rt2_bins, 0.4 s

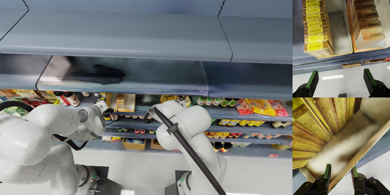R 535 -257 46, 44 -14 -88, -46 -88 -9, 39. L 449 271 158, 59 -6 -81, -10 -99 0, 86. Camera -85 -46 1133, 55 2 -83, 5 -100 1

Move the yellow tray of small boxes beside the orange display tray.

0 138 110 130 113 113 125 213 128 128 128 128 128 128 0
